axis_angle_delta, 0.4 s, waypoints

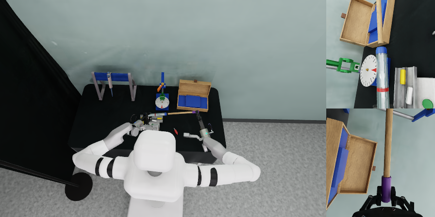R 490 -247 167, 93 35 12, -19 17 97, 18. L 468 101 110, 77 -38 -51, -60 -17 -78, 24. Camera -157 -39 1333, 49 3 -87, 8 -100 1

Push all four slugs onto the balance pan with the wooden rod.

right position: 0.1 -0.9 -1.0; rotation: 0.13 0.98 -0.15 7.7; gripper: 0.4
left position: -3.6 -2.0 -2.2; rotation: 0.98 -0.19 -0.01 5.7; gripper: 0.5
